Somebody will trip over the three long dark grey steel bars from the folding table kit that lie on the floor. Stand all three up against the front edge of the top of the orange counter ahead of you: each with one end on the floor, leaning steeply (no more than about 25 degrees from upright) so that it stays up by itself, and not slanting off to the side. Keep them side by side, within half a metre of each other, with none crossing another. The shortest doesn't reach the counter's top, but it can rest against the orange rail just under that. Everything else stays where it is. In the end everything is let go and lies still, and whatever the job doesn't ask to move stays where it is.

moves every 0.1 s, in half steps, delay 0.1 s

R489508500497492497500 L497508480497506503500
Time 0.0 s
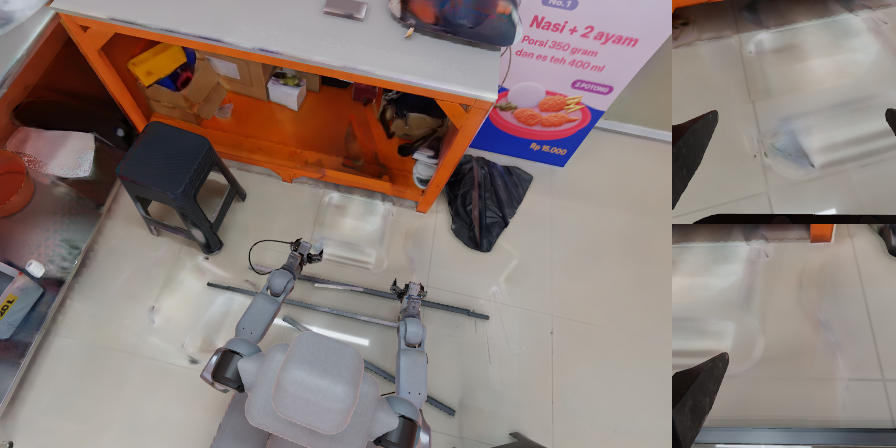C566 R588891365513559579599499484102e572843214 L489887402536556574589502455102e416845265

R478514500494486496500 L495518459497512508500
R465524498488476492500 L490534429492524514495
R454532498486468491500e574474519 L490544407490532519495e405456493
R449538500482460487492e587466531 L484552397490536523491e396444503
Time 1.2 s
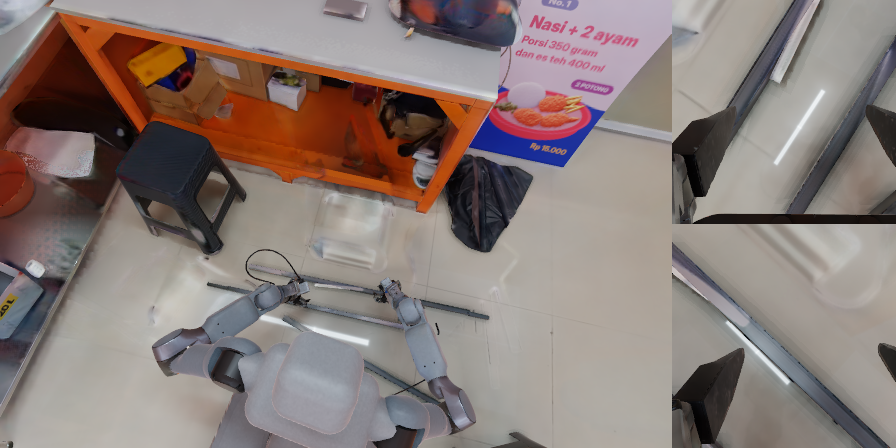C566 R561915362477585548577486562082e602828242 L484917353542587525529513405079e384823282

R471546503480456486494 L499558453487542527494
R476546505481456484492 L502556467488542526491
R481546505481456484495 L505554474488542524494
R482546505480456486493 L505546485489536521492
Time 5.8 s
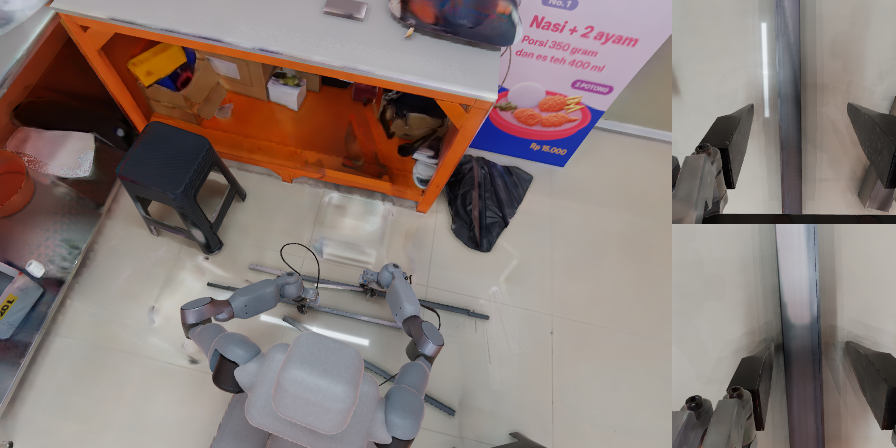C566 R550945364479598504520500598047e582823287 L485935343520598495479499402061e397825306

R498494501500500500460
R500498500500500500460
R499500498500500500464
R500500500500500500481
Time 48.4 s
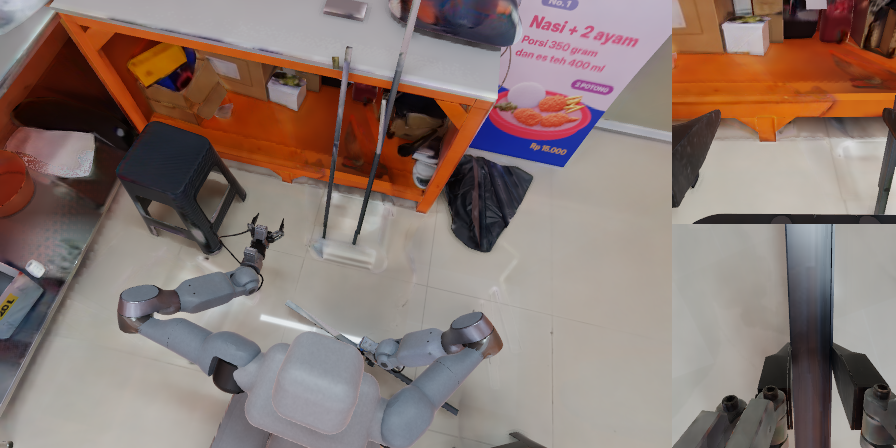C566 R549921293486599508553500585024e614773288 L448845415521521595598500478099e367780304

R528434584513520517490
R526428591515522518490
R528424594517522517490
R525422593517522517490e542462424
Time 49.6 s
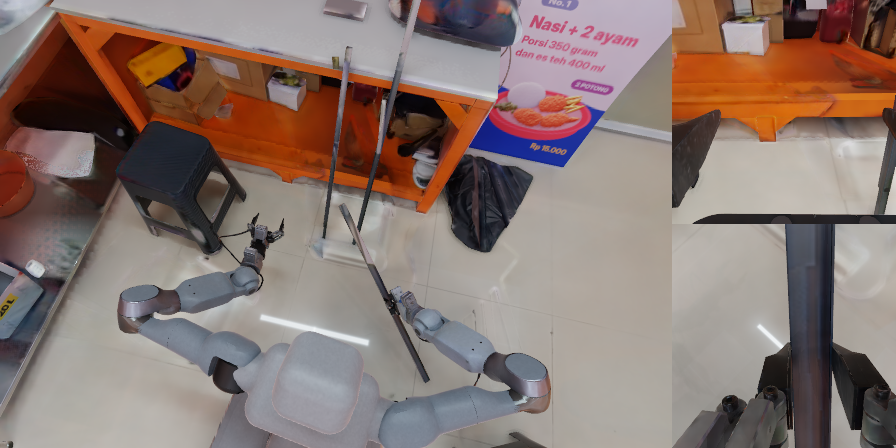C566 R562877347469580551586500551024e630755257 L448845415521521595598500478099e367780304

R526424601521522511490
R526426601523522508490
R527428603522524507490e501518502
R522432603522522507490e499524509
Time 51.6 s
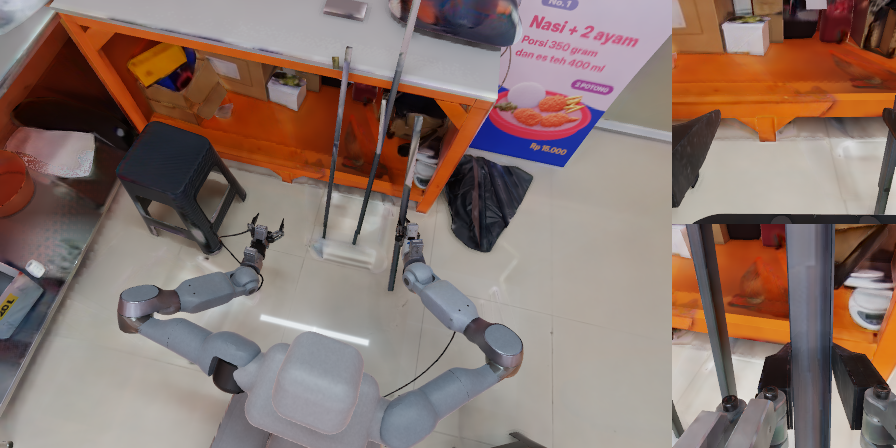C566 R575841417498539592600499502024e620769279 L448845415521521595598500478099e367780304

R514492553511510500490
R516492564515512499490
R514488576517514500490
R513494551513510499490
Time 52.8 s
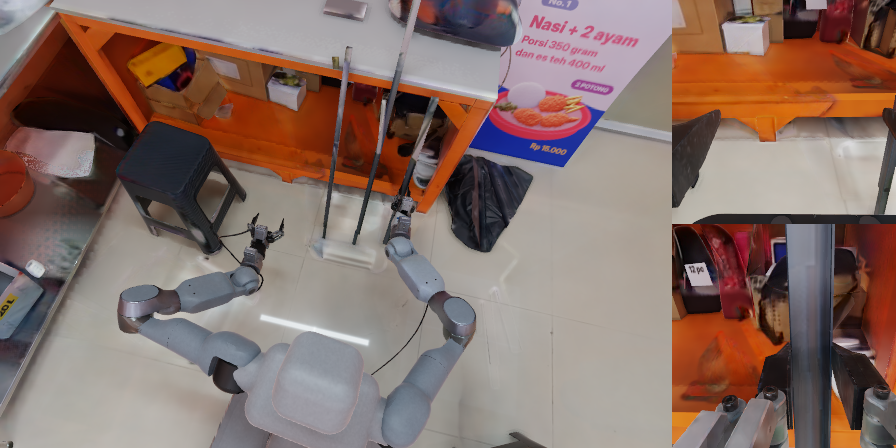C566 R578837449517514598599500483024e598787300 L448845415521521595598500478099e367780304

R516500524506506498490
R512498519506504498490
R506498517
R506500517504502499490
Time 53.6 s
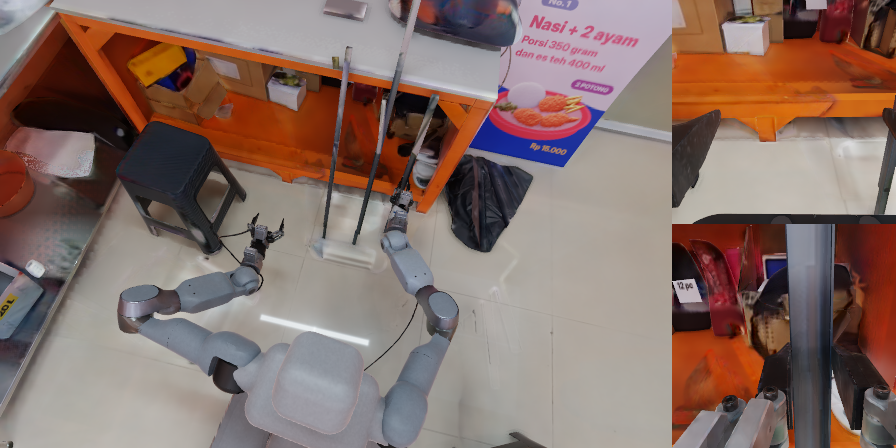C566 R580837456521509597598500479024e589792304 L448845415521521595598500478099e367780304

R507500502
R504500500
R504500500
hold
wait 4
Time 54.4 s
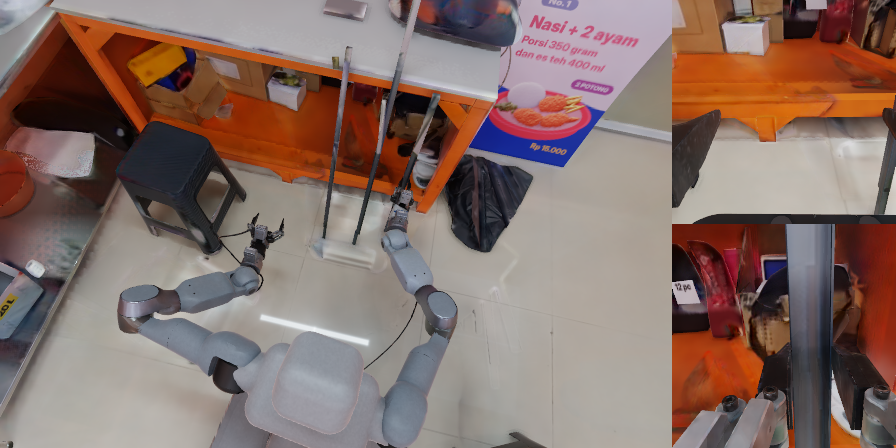C566 R581837457522508597598500478024e589793305 L448845415521521595598500478099e367780304

R502506499502500499507
R501512497
R499514496
R500500500
R500500500
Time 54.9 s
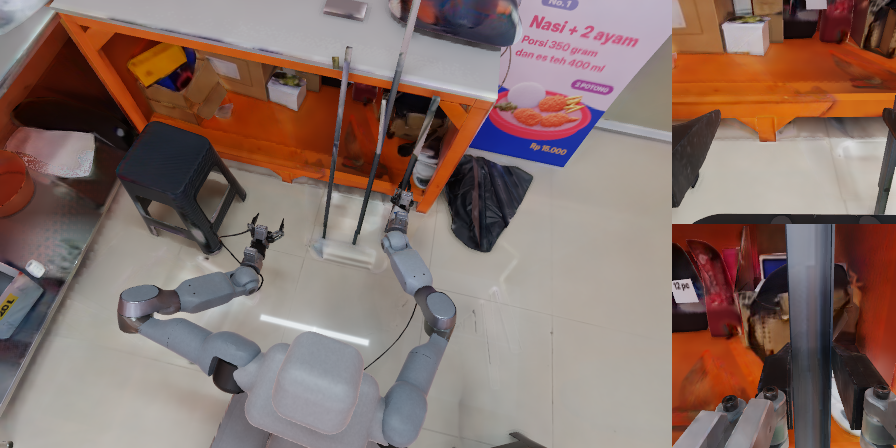C566 R581839456522508597598500478024e588794304 L448845415521521595598500478099e367780304

hold
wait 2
R502502506498500501500
R502506512
R503504514496500501500
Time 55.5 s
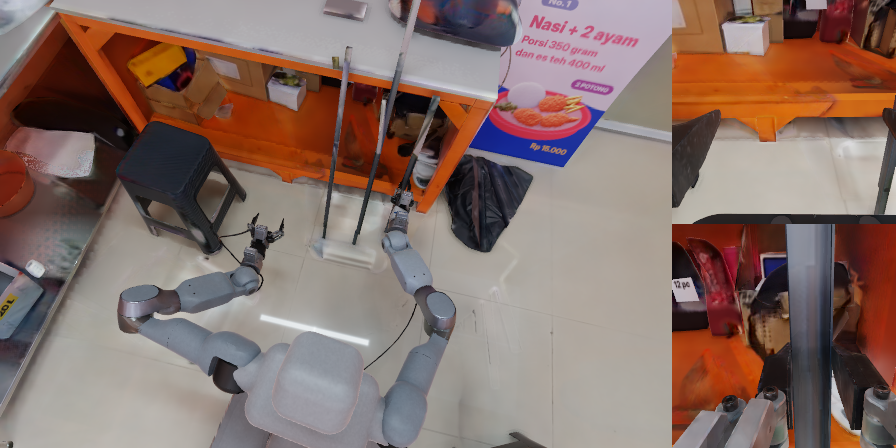C566 R582840457521509597598500479024e587794305 L448845415521521595598500478099e367780304

R503504514
R504500511496502501500
R503500507
R500496504500500500523
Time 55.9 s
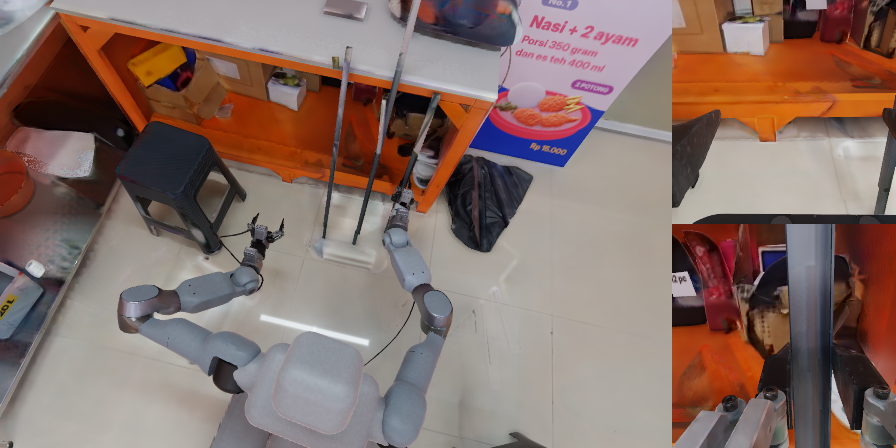C566 R582841459522511597598500478024e586794306 L448845415521521595598500478099e367780304

R500494504500500500523
R499498503500500500517
R498502501498500501505
R497504499
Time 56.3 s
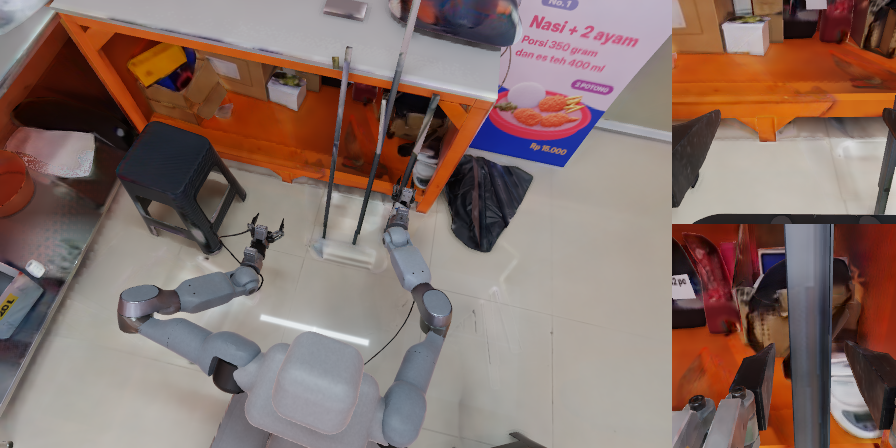C566 R582840460522511597598500478046e585794306 L448845415521521595598500478099e367780304

hold
hold
R499500481500500500510
R495496464500500500510
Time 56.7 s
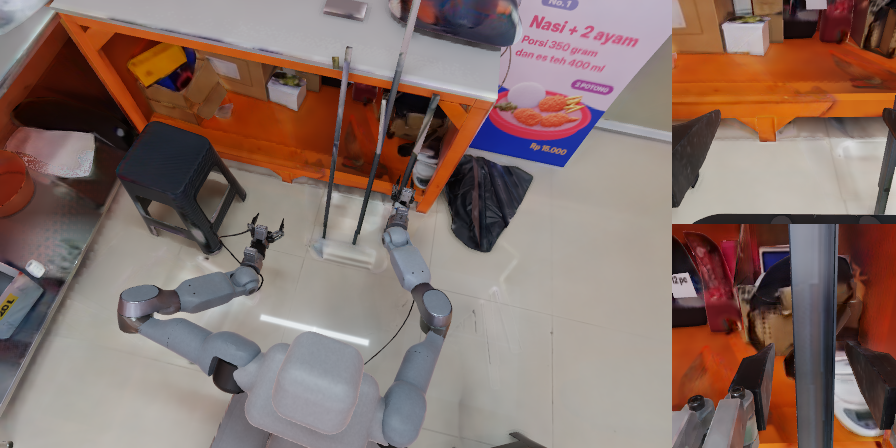C566 R582840458522511597598500478049e588793305 L448845415521521595598500478099e367780304

R482494436500500500518
R468490418500498500513e571498449
R459490400500496500520e575500439
R460492389499496503514
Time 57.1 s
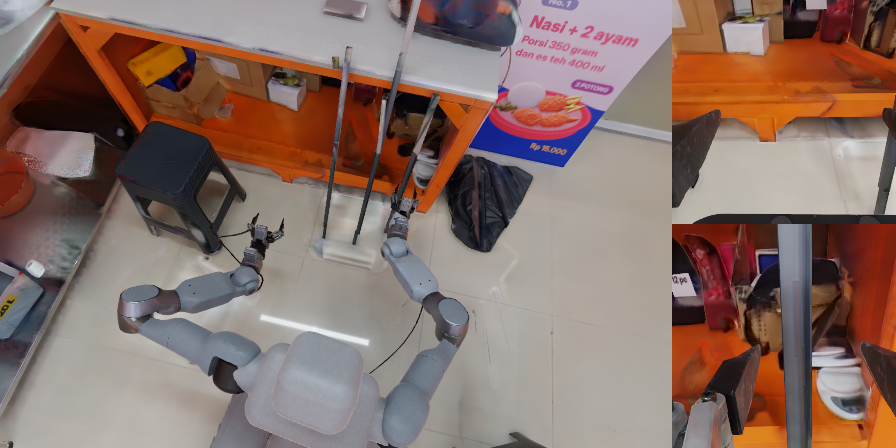C566 R581837443524510597597499476069e599792297 L448845415521521595598500478099e367780304

R458496401499496503520
R461494416499496503513
R471494441501496502519
R481494456500498500513e519508471
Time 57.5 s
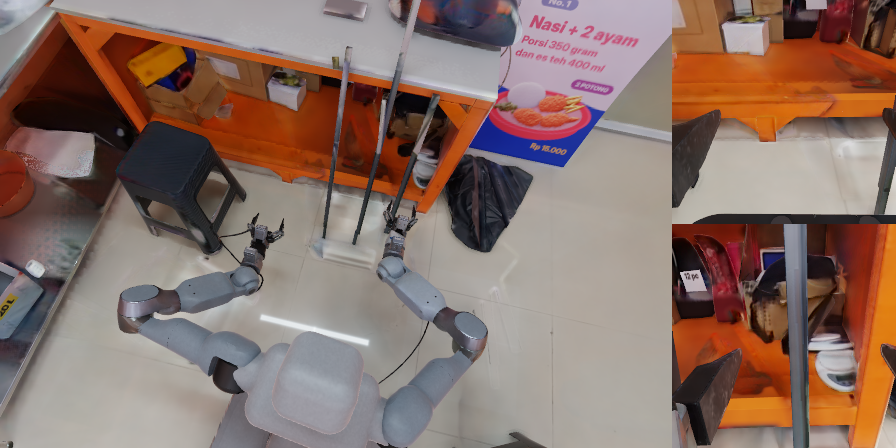C566 R575836426522511597597500478091e608791289 L448845415521521595598500478099e367780304

R489500476500498500509e511510483
R494504490
R499504498
R497504499
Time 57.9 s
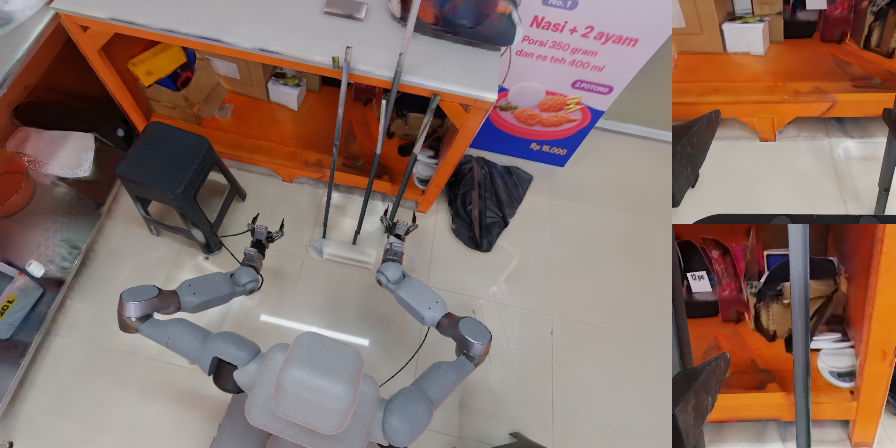C566 R574836423522510597598500478100e610791286 L448845415521521595598500478099e367780304

R497504499
R499504498
hold
hold
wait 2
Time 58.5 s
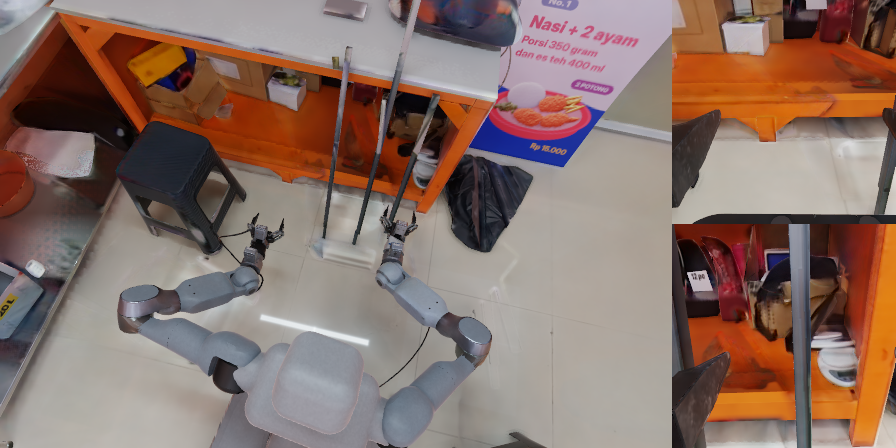C566 R574836423521511597598500478100e610791286 L448845415521521595598500478099e367780304

hold
hold
hold
hold
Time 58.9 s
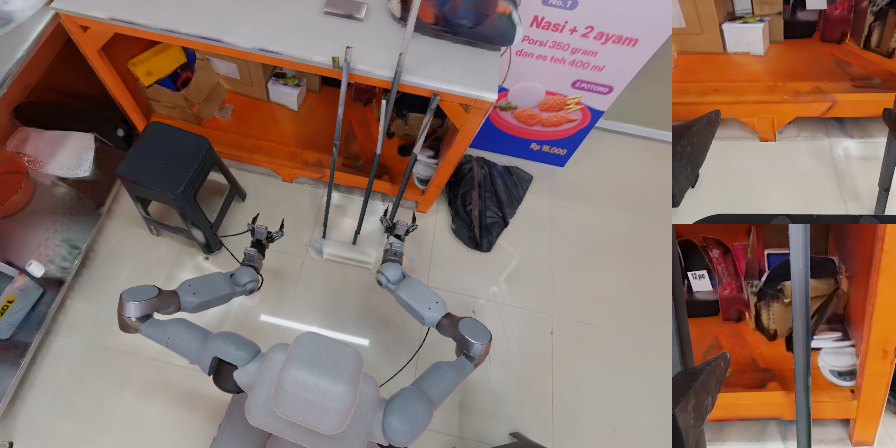C566 R574836423521511597598500478100e610791286 L448845415521521595598500478099e367780304

hold
hold
hold
hold
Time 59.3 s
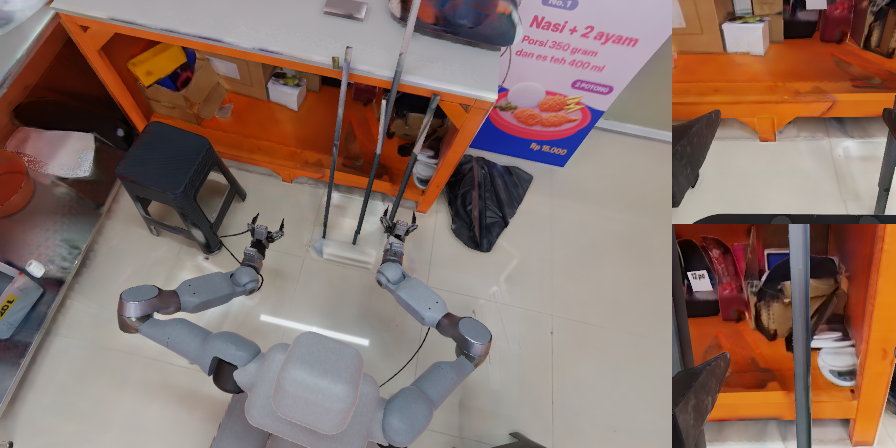C566 R574836423521511597598500478100e610791286 L448845415521521595598500478099e367780304

hold
hold
hold
hold
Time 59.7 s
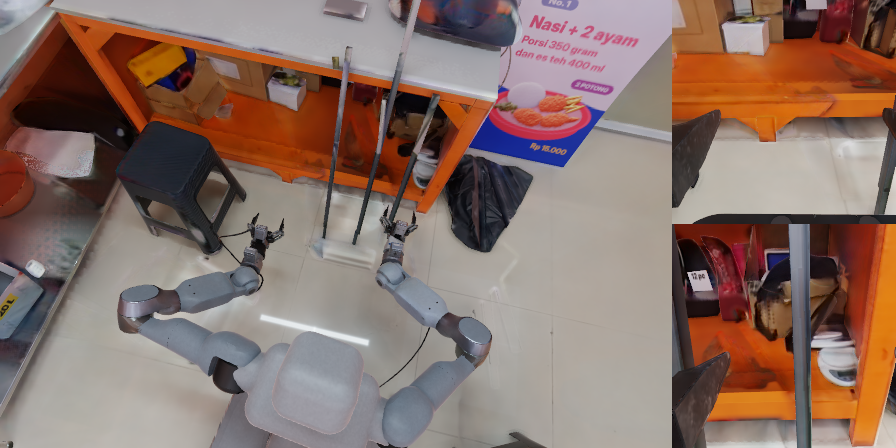C566 R574836423521511597598500478100e610791286 L448845415521521595598500478099e367780304

done
